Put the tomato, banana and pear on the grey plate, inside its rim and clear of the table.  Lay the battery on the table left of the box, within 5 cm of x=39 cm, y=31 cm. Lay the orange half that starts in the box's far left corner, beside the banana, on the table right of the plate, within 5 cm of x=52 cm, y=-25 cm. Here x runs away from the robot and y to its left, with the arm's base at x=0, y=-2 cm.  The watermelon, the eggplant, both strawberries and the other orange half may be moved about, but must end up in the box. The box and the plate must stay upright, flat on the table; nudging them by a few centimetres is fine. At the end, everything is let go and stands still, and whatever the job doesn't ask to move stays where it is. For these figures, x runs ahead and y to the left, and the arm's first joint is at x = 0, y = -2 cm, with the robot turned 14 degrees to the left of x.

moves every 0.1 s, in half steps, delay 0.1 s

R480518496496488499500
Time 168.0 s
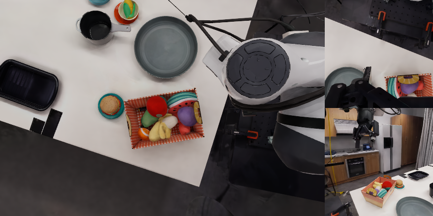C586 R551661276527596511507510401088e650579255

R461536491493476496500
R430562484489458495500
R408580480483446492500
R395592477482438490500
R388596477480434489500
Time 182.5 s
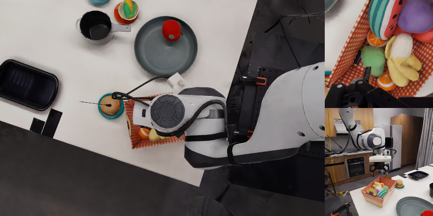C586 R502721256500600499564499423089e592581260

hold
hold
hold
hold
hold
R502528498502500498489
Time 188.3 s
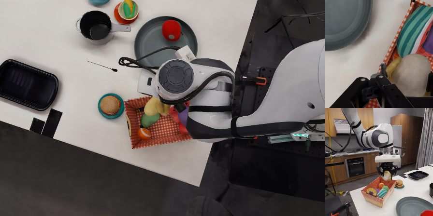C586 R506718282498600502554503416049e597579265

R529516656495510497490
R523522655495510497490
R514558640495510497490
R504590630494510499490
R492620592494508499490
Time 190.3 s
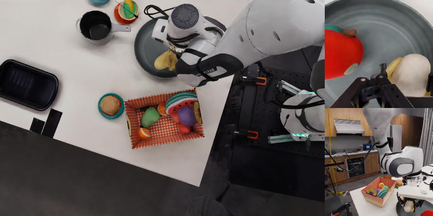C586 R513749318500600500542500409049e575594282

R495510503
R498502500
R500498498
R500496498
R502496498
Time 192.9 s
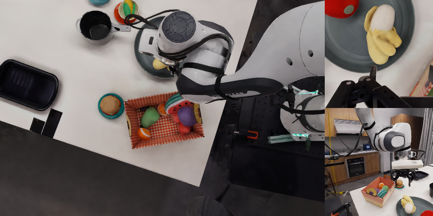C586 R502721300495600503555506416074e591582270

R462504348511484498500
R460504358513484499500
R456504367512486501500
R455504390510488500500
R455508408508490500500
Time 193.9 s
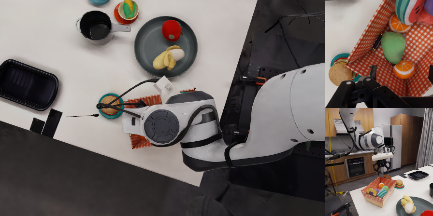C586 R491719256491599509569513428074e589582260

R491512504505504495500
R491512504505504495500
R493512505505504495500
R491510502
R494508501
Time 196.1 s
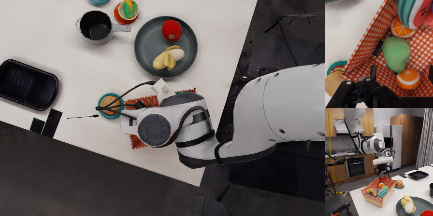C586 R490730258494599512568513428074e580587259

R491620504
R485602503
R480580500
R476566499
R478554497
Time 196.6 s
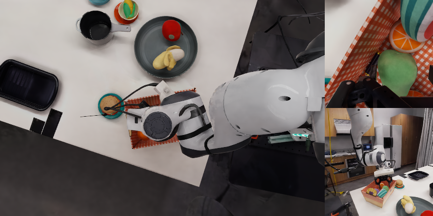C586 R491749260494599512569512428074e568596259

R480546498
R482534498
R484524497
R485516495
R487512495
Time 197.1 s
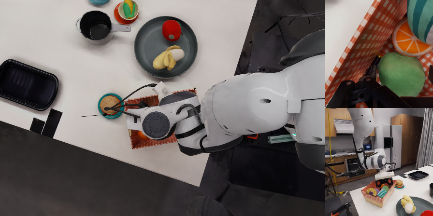C586 R490754260494599512569512429074e564600259

R489512495
R491510496
R494510499
R496506499
hold
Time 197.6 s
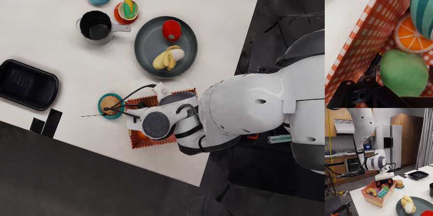C586 R489756259493599511568513428074e563601259

hold
hold
hold
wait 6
R502498500500500500460
R502498500500500500460
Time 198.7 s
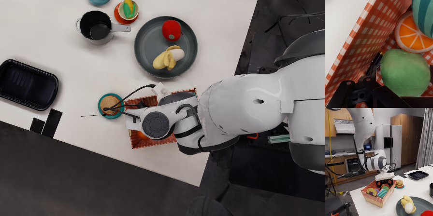C586 R488756259492599511568513428073e563602259

R502498500500500500460
R502498500500500500460
R502498500500500500460
R502498500500500500460
R502498500500500500460
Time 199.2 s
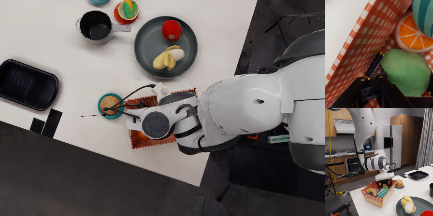C586 R488756259492599511568513428049e563602259

R502498500500500500460
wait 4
R504474499
R504452499
R509412498
R515382499
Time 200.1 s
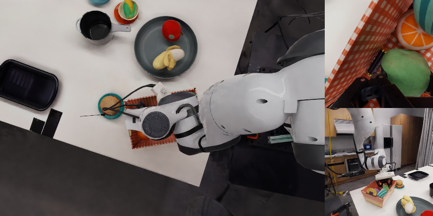C586 R488753259491599511568514428049e565599259

R520350504
R525330510497502495490
R527348555497502495490
R528374596495500495490
R527426637495500495490
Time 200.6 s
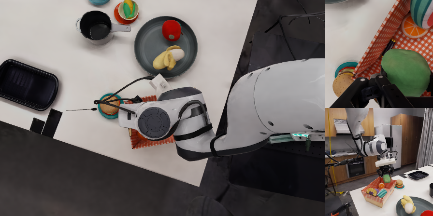C586 R487727263491599512566515426049e580587262

R522466659495500495490
R517492666493498494490
R511504664493498494490
R499504662493498496490
R489504661494498499490
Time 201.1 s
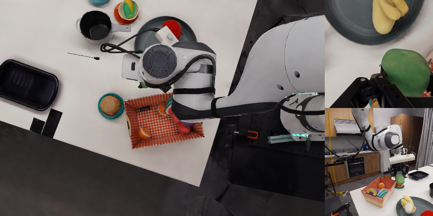C586 R491719295492599512564514424049e587584269

R481518660492498498490
R479534661493498496490
R477578640493498496490
R475616621493498496490
R473642576492496498490
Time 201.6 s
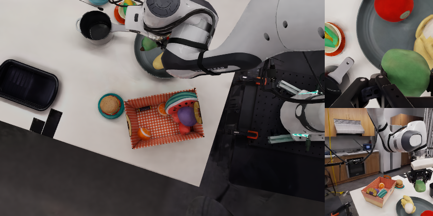C586 R492722326492599511562514423049e583588279

R470654544492496500490
R469640520494496501490
R470622508495496503490
R470594506495496503490
R472576504495496503490
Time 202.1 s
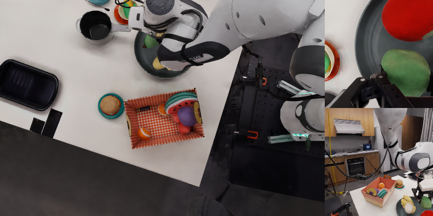C586 R492745333494599510562511422049e571600288

R474560505
R476550505
R479538503
R479528503
R481520502
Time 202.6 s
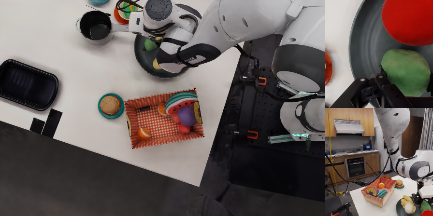C586 R491753334494599509562511423049e566606290

R481516502
R483516502
R484516500
R485516501
R489512502
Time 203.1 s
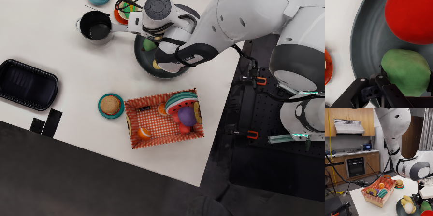C586 R490754334493599508563511423049e566607290

R494508501
hold
hold
R500496498
R502496498
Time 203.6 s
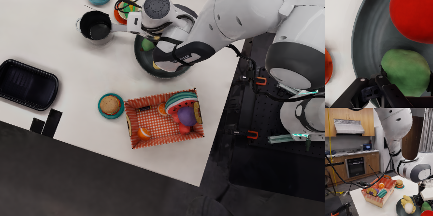C586 R489756334492599507563511423049e565609291

R502496498
R504496499
R504496499
R504496499
R504496499
R504496499
R504496499500500500517
R504494499500500500517
R504490499500500500517
R504484499500500500511
R505468497
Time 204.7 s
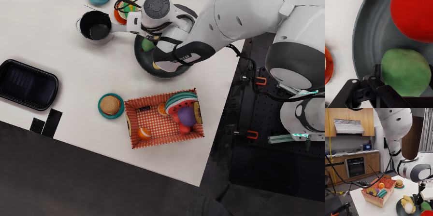C586 R488755334492599508563511423065e565608291

R507452495
R512424492498502498500
R517404489497504495500
R518374473486512491500
R518352455476518487500
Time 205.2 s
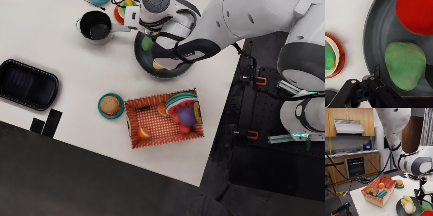C586 R487745335491599508562511423066e569603289

R512360417471524483500
R505376386469526483500
R497422356469530481500
R493460337467530480500
R491490330468532479500
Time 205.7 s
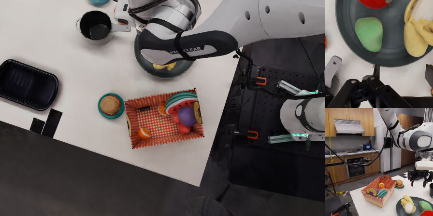C586 R487722317499599489552491415066e579592283

R487502329468532479500
R486504333470532479500
R483506334470532479500
R484508343472532479500
R484512349472530477500
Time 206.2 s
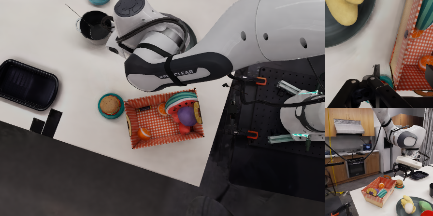C586 R485720284505595468535468412066e578591278

R485512372476526480500
R485512390480522481500
R487510413485518484500
R487508428491514486500
R488508454494510489500
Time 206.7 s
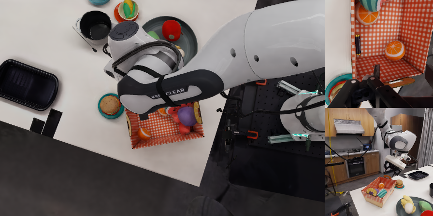C586 R483721261507589454521454414066e575592276

R489506475496508491500
R490508490498506491500
R491508496499504494500
R493508496499504494500
R493508496499504494500
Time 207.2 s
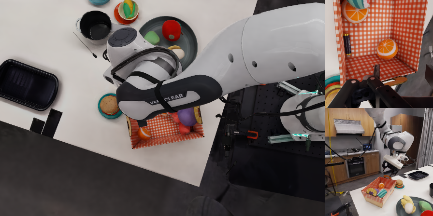C586 R483721257507588453518452414066e574593275

R495508497499504494500
R495506497
R498504500
hold
R501500504
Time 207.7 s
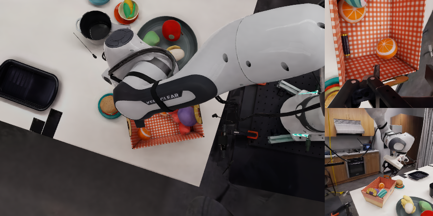C586 R481722256508587451515451414066e573594276

R503498505
R503498503
R503498503
R504498501
R504498501
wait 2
R504520493
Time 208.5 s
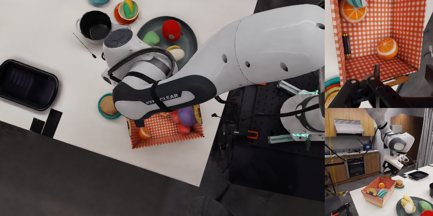C586 R481722256508587452515451414066e572595275

R502542484
R502580472
R500612463
R499628457502500502500
R498628454
R495610456
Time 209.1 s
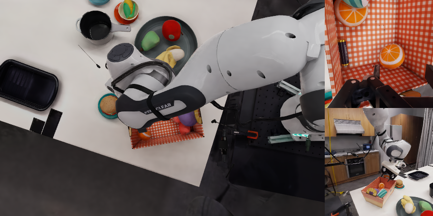C586 R483736251511588453515452414066e566600275

R495590460
R489568467497500505500
R486554472496500507500
R485542476496500507500
R484536478496500507500
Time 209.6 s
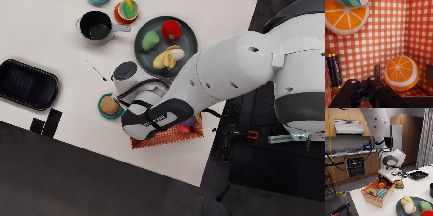C586 R485750245512588454515453413066e560607275

R485526482496500507500
R484518488496500507500
R483512492496502507500
R483508492496502507500
R485508493496502507500
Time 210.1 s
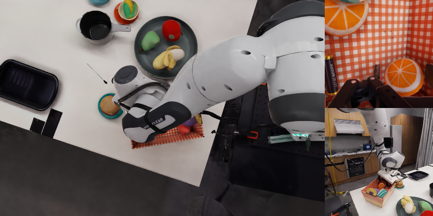C586 R485753243512588454515453413066e558609275

R485508493496502507500
R489508493497500505500
R493506496
R496502499
hold
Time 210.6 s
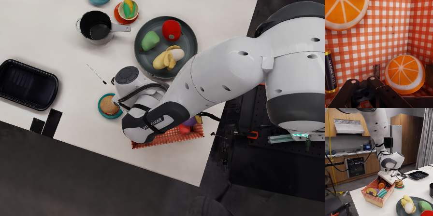C586 R483754242509588453516452414066e557610275

hold
hold
hold
hold
hold
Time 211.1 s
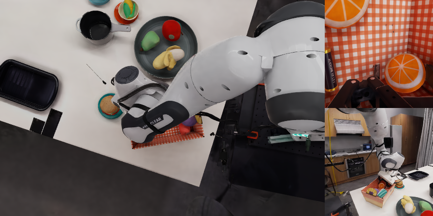C586 R483754242509588453516452414066e557610275

hold
hold
R502500500500500500460
R502500500500500500460
R502500500500500500460
R502500500500500500460
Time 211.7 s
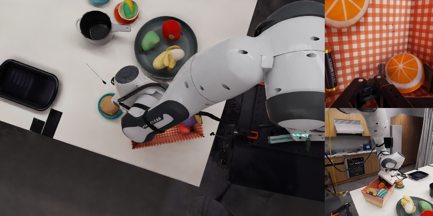C586 R483754242509588452516452414048e557610275

R502500500500500500460
R502500500500500500460
R502500500500500500460
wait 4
R505478507
R505458513
R507420524
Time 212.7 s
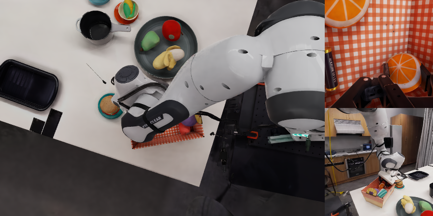C586 R482754243509588452516452414043e558610275

R512386531
R517350543502500500490
R526328551504502501490
R544340579506504499490
R562360606508506500490
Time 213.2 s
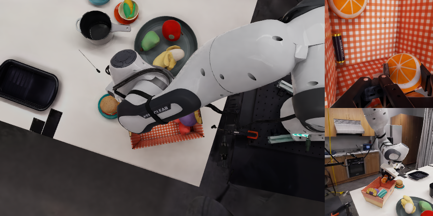C586 R481732251506587452517452414043e568599276

R579408634511508498490
R589446651510506500490
R594474658510504500490
R594488658510502500490
R590490655510502500490
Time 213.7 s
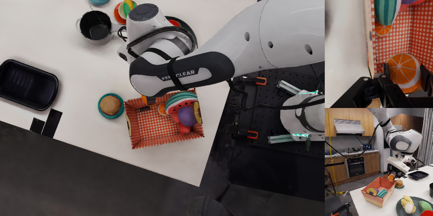C586 R490721276501589455514456411043e580589278

R587486652510502500490
R585482650510502502490
R584480650510502502490
R584480650510502502490
R582482649510502502490
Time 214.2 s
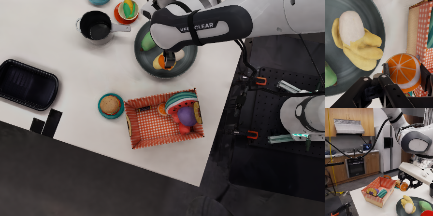C586 R505722310495592461511462408043e587587284

R579482651508502500490
R575484650508502500490
R571482653508502502490
R566484656506502501490
R561504657506502501490
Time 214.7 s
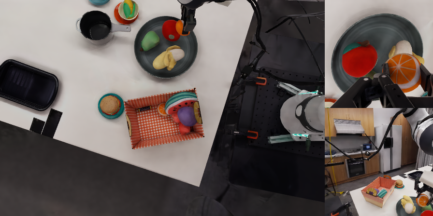C586 R519721336491594466509467406043e591587290

R559524657506502499490
R548570636506502499490
R538608615504500499490
R518630578504500499490
R501636551504500501490
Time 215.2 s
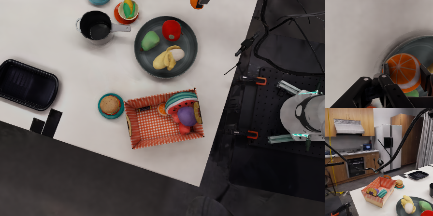C586 R531729360488595470507471405043e591593300

R489618530
R481598520
R480572518
R482556518
R484540519
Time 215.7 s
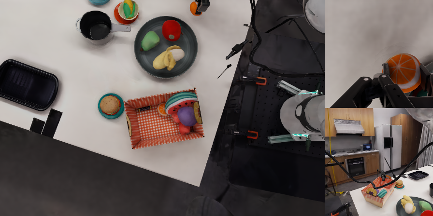C586 R532750363488595471507471404043e584604309

R486534517
R488520518
R488510516
R488504516
R486500515
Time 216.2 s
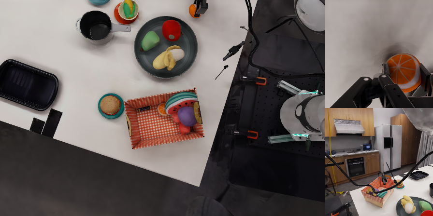C586 R532755364488595471507471404043e583608312

R487500513
R489500512
R492500510
R494502507
R497502505
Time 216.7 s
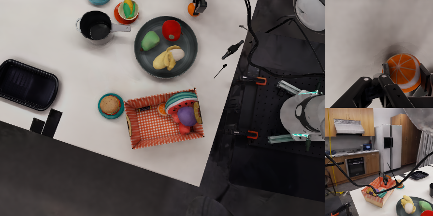C586 R531755365487595471507472404043e583608312

hold
hold
hold
hold
hold
R500498498500500500518
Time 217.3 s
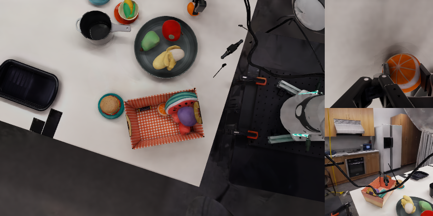C586 R530755366487595472507472404042e582609313

R500496498500500500518
R502492500500500500518
R502488500500500500512
R503466503
R505446503
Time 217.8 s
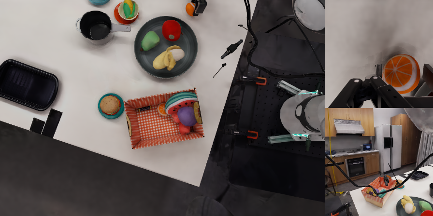C586 R530755366487595472507472404061e583608312

R507410504500500498500
R512380501500500498500
R510348482507498495500
R509328459512498492500
R495350405517498489500
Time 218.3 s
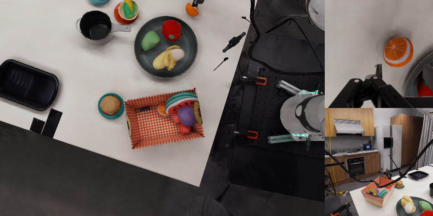C586 R527740370484595475509476403061e586602307

R483378357519498488500
R472426322521496488500
R468464311523498489500
R469486309525498491500
R469496315525498491500
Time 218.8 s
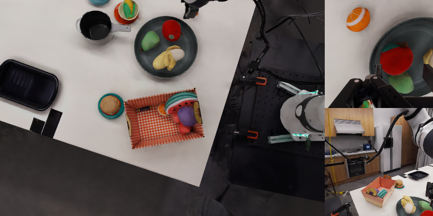C586 R517722346488598485512486402061e591587289

R470494321524498493500
R467492327526500495500
R464490330526500495500
R462490332525500497500
R459490333523500497500
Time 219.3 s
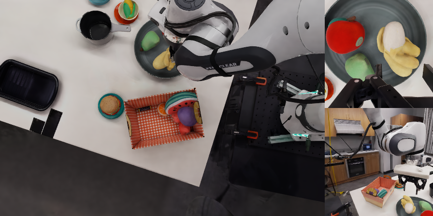C586 R505724313492600499515500401061e591583275

R457492335523500497500
R454492338525500497500
R451494342525500497500
R447496349523500497500
R444500356524500495500
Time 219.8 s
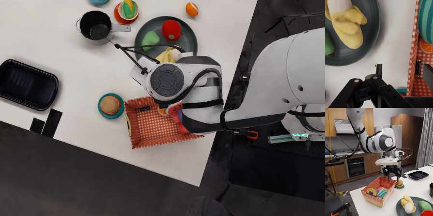C586 R495723279493599512519514403061e588583266

R447504380522500495500
R451506399522502495500
R459508425517502496500
R465508443515504497500
R477506472511504498500
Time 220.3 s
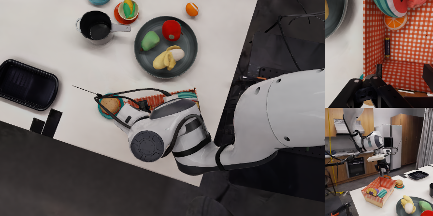C586 R486723255494598521521522405061e581586258

R489502493511504498500
R497500505509504498500
R502498509509504498500
R502498509509504498500
R505498507509504498500
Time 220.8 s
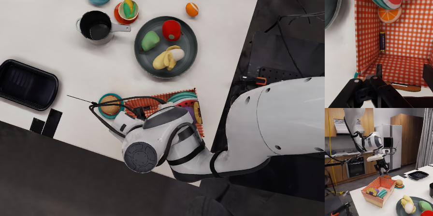C586 R483723252495597523521523405061e579588257

R503498505506502499500
hold
hold
hold
hold
